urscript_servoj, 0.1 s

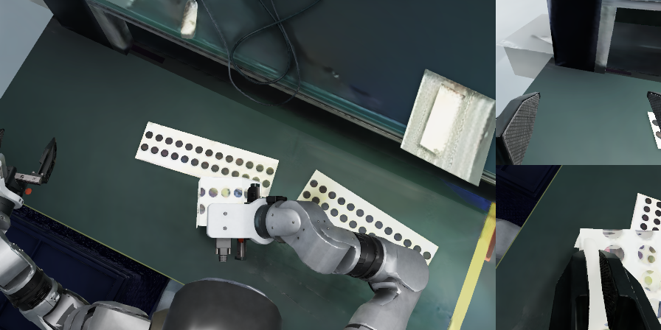R joints -66 -34 40 -37 42 72 38, 184 65 149, -7 71 -70, 97 22 13, 9. L joints -3 34 68 -21 -10 55 -59, 238 392 182, 96 5 -26, 6 -100 1, 82. Camera 101 -6 959, 22 5 -97, 24 -97 0
servoj([-1.1556, -0.5848, 0.6949, -0.6502, 0.7262, 1.2496, 0.6660]) # right
rq_move(227) # right
servoj([-0.0498, 0.6016, 1.1800, -0.3649, -0.1769, 0.9637, -1.0370]) # left
rq_move(0) # left

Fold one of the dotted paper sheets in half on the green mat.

servoj([-1.1618, -0.5138, 0.7271, -0.6368, 0.7115, 1.2767, 0.6117]) # right
rq_move(255) # right
